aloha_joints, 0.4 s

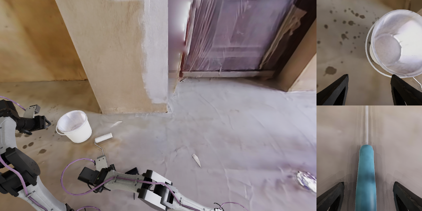R joints 73 151 126 -40 30 44, 249 235 20, 58 22 -78, 38 -92 3, 62. L joints 38 115 115 -63 20 21, 417 558 229, 55 -2 -84, 17 -98 13, 54. Camera -74 -69 878, 69 1 -72, -1 -100 -2
[0.660, 2.013, 2.013, -1.104, 0.357, 0.363, 0.60, 1.279, 2.627, 2.201, -0.697, 0.515, 0.760, 0.69]

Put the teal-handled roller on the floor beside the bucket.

[0.660, 2.013, 2.013, -1.103, 0.357, 0.363, 0.60, 1.354, 2.330, 2.014, -0.824, 0.551, 0.841, 0.70]
